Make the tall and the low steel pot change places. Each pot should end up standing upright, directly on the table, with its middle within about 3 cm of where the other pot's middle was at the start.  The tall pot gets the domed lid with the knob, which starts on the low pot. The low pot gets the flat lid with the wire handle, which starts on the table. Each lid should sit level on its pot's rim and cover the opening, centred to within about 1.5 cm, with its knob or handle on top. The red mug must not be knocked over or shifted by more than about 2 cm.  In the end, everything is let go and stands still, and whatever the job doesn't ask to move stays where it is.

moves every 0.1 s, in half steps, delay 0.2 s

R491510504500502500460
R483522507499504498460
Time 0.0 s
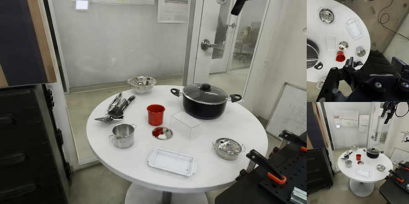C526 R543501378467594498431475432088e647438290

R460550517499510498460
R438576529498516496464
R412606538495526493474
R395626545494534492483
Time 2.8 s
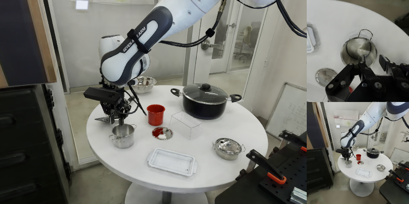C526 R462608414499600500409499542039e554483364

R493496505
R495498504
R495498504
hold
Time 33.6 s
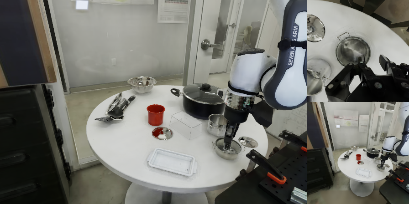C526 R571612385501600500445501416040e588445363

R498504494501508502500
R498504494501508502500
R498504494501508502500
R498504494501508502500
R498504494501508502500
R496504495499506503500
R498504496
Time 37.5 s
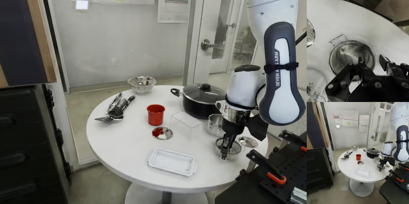C526 R571625386500600500443500418040e577458370

hold
R500498500500502500460
R500498500500502500460
R500498500500500500463
R502498499500500500472
R500498500500500500482
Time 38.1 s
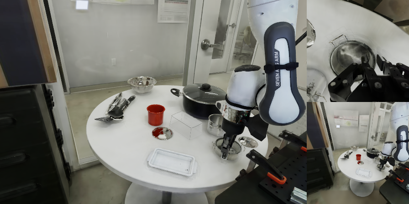C526 R571625386500600500442500418018e577458370

R500498500500500500491
R501482497500500500495
R501468497500500500495
R475438493500500500495
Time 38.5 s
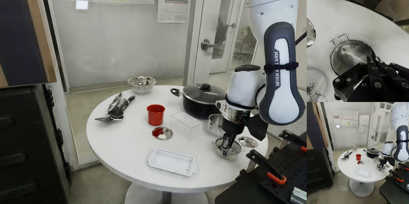C526 R571625386500600500442500418005e577458369

R451412488
R402406481
R364406478
R341426480
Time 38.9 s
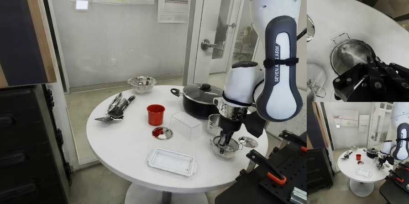C526 R563619386499600500442499419004e580453367

R330448484
R325470493
R324484500
R320494513
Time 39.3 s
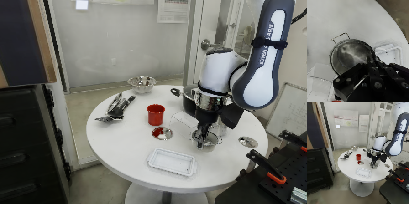C526 R541611383498600500442499418004e583447361

R318502522
R314508535
R313510546
R313514557
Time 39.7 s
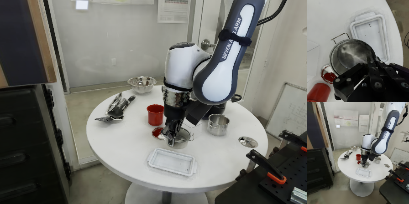C526 R514608384498600501442500418004e576451361

R315516565
R324530567
R332542566
R361558556497496497495
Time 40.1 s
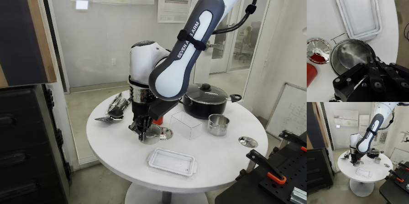C526 R488609391499600501441500419004e567462364

R385570546497494497495
R421570534497494497495
R448562527497494497495
R468544522497494497495
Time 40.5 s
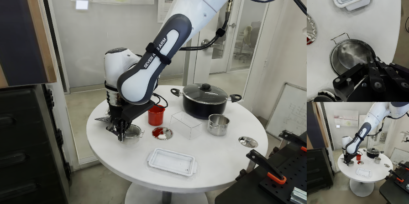C526 R469617397499600501440500420004e558479367

R480526520499494498495
R487506516
R494502511498494496495
R500502509498494496495
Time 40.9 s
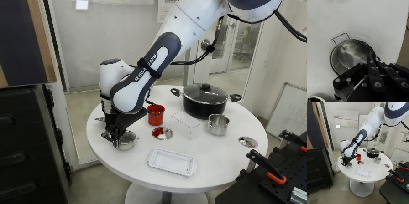C526 R464624399499600501440500420004e554489367

R500502509498494496495
R501502506498494496495
R501502506498494496495
R501502506498494496495
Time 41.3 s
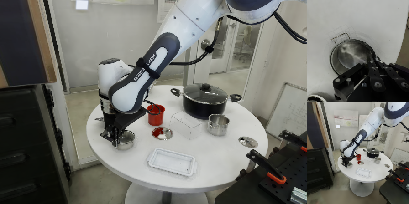C526 R463624399499600501440500420004e554490367

R501502506499494498495
R501502506499494498495
R502502506499494498495
R502502506499494498495
R502502506499494498495
R502502506499494498495
R502502506499494498535
R502500506499494498535
R501500506497496499534
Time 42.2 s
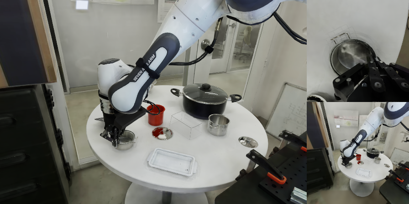C526 R463625399499600501441500419005e554490367

R499494507499498498524
R499472507499500498516
R501452506499500498507
R523418512499506498500
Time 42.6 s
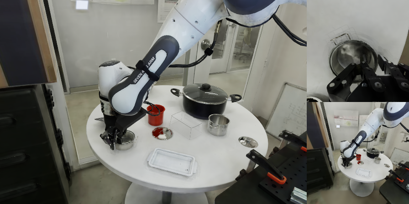C526 R464626400500600500443500418036e554491367

R547386517499510498500
R600376531499526498500
R652376539498540496500
R691400544498556496500
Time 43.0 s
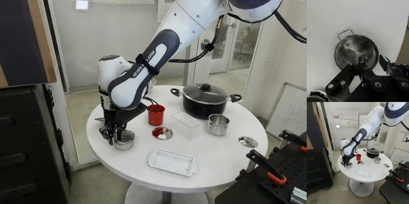C526 R464620403498600501441500420040e556487368

R711422544499568498500
R718444541499576498500
R718456534500582500500
R712460530500586500500
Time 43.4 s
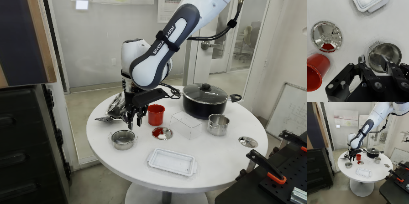C526 R486610413500600500422500437040e567471371

R704460529500588500500
R700460529503588501500
R696460530503586501500
R692462530503582501500
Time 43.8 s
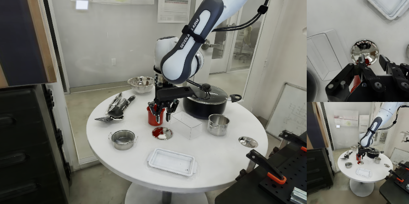C526 R516609423501600499404500474040e578460372

R690466531501578502500
R673470527501568502500
R658476523501558502500
R628482514501546502500
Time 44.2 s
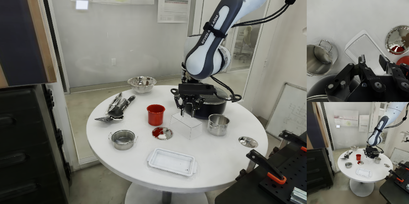C526 R544607432501600500401501513040e587454373

R604488507501536502500
R572492499501524502500
R548494495501516502500
R523490488501510502500
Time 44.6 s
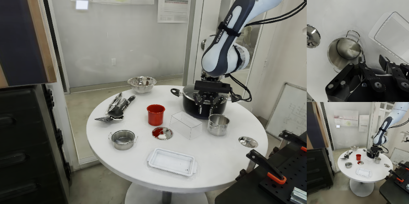C526 R566608438501600499406501534040e595452375

R511488484501506502500
R504488483
R502488484
R502488484
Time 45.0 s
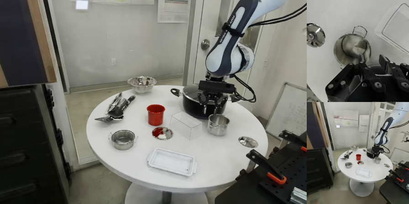C526 R569608439501600499407501536039e596452375

R502488484
R502488484
R502488484
R503488486
R502486488
R500486491
R499488494
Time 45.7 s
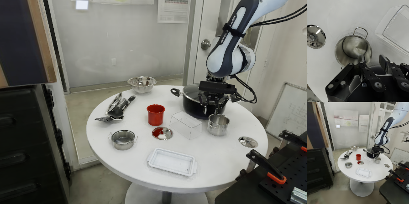C526 R569608438501600500407501537039e596452375

R498492496
R498492496
R498494496
R498494496
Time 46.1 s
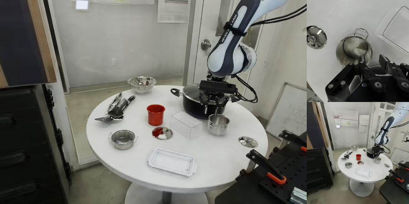C526 R569607437501600500407501538039e597451374

R498494496
R499494498
R497494499
R497494499
R497494497
R497494497
R498496496
R499496498
R497510497
R496522495
R494536496
R494544496
R493548499
R492546501
R492540506
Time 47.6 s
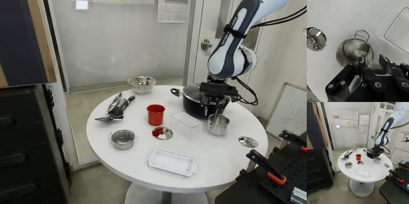C526 R569610436500600500407500538039e596452375

R491532508
R490530513
R490530513
R490532513
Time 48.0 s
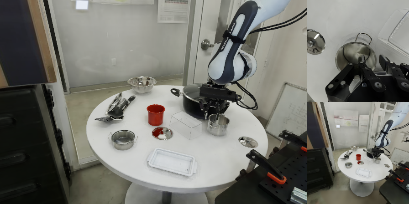C526 R570614435500600499408500538039e595455377

R492528512
R492524512
R492518512
R492516512
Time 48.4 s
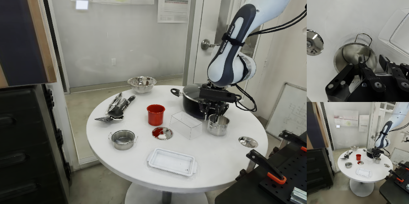C526 R569616435500600499408500538039e595456379

R492514512
R492514512
R493514509
R493514509
R493514509
R494512507
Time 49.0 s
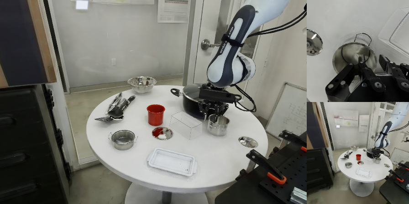C526 R569616435500600500408500538039e595457379

R494510507
R494510507
R494508507
R494508507
R496508506
R495510504
R495510504
R495510504
R495508504
R494508507
R496508506
R495506504
R495506504
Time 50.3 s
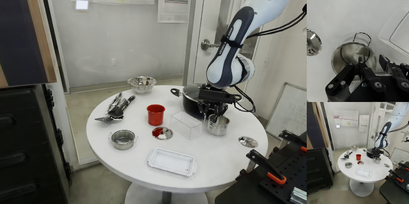C526 R569617436500600499408500538039e595458380

R495506504
R497506503
R497506503
R497506503
R497504503
R497504503
R497504503
R497504503
R497504503
R499504503
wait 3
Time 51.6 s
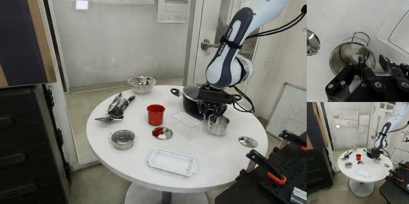C526 R568618436500600500408500538039e594458380

hold
R500500500500500500460
R500498500500500500460
R502498499500500500463
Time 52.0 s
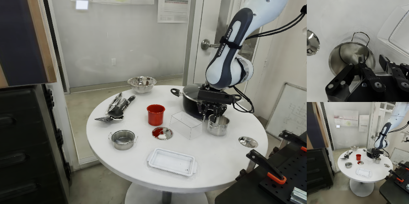C526 R568618436500600500408500538037e594459380

R502498499500500500473
R502498499500500500482
R502498499500500500492
R501482497500500500495
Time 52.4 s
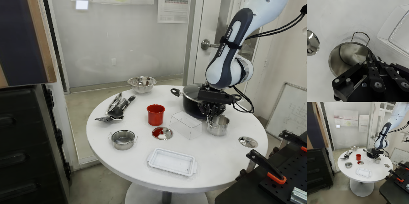C526 R568618436500600500408500538006e594459380

R501466497500500500495
R501438478500500500495
R501410456
R500412400
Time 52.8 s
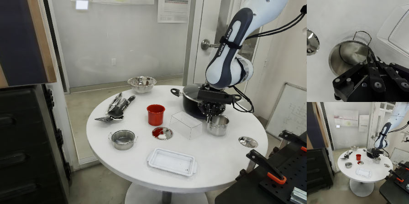C526 R568618437500600500408500538005e594458379

R498422350
R500454319
R501480312
R506508338
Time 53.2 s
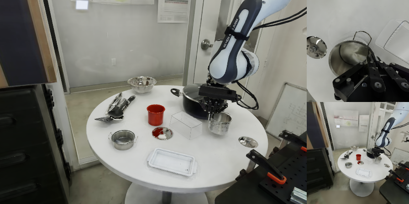C526 R566609424500600500407500538005e594450372

R513524370
R515530415
R515534450
R514532477
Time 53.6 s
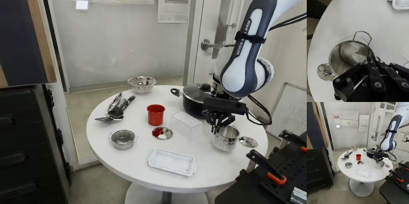C526 R565612403500600499407500538005e590447367

R514530492
R513520499
R510510502
R507504506
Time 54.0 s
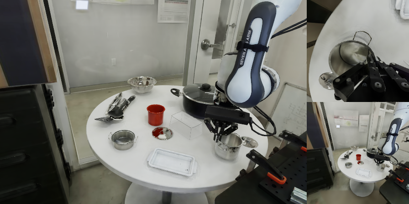C526 R566617398500600499407500538005e587450368

R505500507
R504498505
R504498505
R504498505
R504498505
R506498504
R506498504
R505498502
R503498503
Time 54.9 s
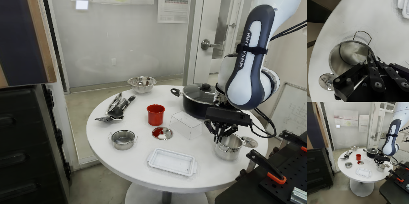C526 R566618398500600499407500538005e586451369

R503498503
R503498503
R503498503
R503498503
R503498501
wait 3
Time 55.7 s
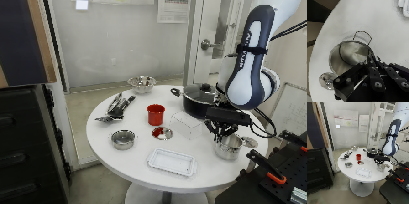C526 R566618399500600500407500538005e586451369

R502498499500500500535
R502498499500500500535
R502498499500500500533
R501496497500500500524
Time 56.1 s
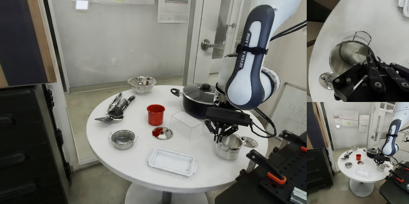C526 R566618399500600500407500538015e586451369

R502482499500500500515
R504466498500500500506
R519432503500498500500
R535404505500496500500
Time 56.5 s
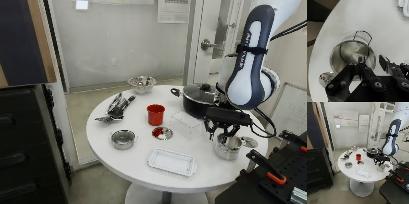C526 R566618399500600500407500538039e587450368

R580408513497486499500
R620420524497476499500
R660448533497464499500
R682470537497454499500
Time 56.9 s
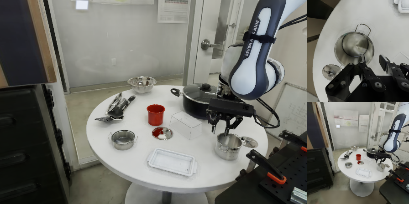C526 R572608403500600502406499535039e595444364

R668502532495454498500
R648524530496456500500
R602548519496464500500
R564570516496470502500
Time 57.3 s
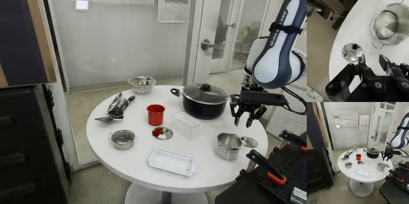C526 R596605410500600502402500519039e608441365

R529572511498478501500
R510568509498484501500
R503548507498490501500
R501530508500492500500
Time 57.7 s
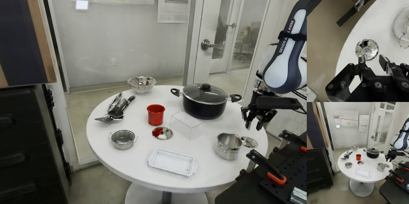C526 R607612411500600500400500508039e614445372

R504516509500492500500
R503508507500492500500
R505504507500492500500
R504504505500494500500
